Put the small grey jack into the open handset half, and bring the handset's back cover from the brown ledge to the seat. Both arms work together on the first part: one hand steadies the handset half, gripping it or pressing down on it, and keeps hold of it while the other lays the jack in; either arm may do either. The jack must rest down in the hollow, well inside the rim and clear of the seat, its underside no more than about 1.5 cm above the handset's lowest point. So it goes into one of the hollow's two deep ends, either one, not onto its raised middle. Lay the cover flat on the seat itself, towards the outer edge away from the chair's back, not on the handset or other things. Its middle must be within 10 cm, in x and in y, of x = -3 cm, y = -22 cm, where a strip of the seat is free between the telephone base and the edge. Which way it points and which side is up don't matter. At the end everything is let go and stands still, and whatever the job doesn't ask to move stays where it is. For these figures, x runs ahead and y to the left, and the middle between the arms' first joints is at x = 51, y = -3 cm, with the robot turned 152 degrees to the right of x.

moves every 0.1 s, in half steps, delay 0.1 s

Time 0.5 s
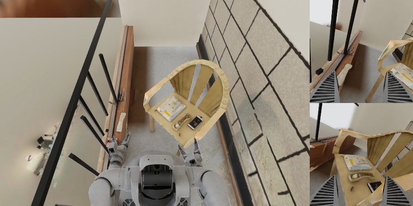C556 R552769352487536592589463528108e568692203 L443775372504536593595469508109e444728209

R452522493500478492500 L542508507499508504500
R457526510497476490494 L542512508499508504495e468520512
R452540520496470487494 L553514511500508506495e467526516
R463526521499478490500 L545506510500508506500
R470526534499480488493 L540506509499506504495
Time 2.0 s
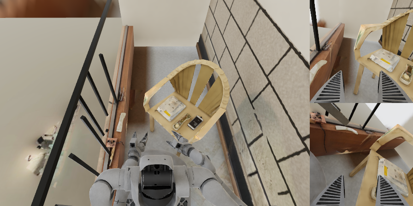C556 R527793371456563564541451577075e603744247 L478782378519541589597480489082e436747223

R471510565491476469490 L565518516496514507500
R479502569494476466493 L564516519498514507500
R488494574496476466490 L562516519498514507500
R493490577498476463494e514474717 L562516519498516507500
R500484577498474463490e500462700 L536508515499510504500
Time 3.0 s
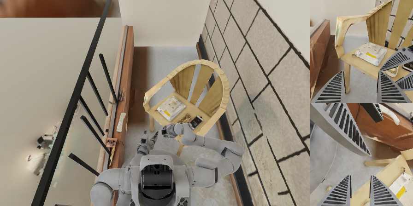C556 R520801388475592532474462589040e611738320 L496787383529545585596485475079e436759236

R524500531500468479490
R531514520498466480494
R544520514498466478495e519450515
R553522511498464480500e524446512
R565506529503466482500
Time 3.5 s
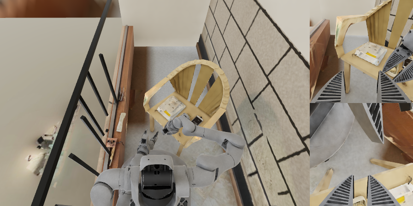C556 R529805390483596523445471578031e613730326 L496787383529545585596485475079e436759236

R571514521499464482500
R574518510495464483500
R577516507495464485500
R551508504497478490500e515468495
R544508500494480493500e509470504 Le510500497
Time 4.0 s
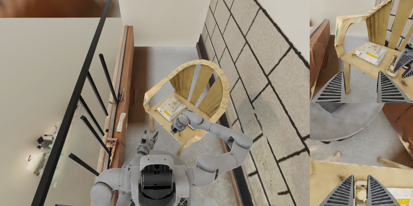C556 R545810391490598515422482560031e617723325 L496787383529545585596485475079e436759236

R543498510496476493500 Le510500497
R542502507496478493500
R531508499494478493500
R529510498492478494500
R522510498492480494500
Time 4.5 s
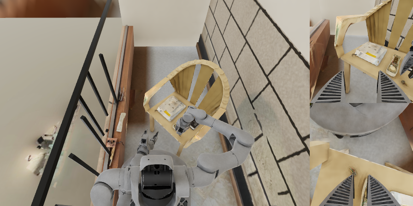C556 R554812392492599509411489545031e618719327 L496787383529545584596485475079e437759235

R516506497494486495500e495480520
R508508498496486495500e492478523
R505494515500488494500
R501500512498488494500
R504506505496488495500
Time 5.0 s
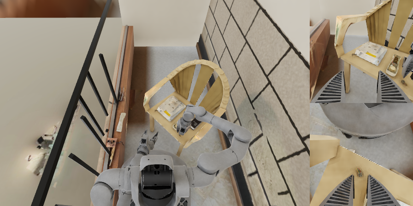C556 R556814392497600503406496535031e615717331 L496787383529545584596485475079e437759235

R505508503496488495500e488482524
R507508502496488493500e489476526
R501492516501492496500
R495492512
hold
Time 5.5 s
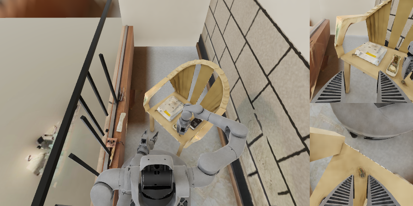C556 R557816392501600501404500528031e613715335 L496787383529545584596485475079e437759235

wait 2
R500502500
R498506501500498500500
R497510503500496500500
R499510502e498482509
R500512500500496500500e500478508
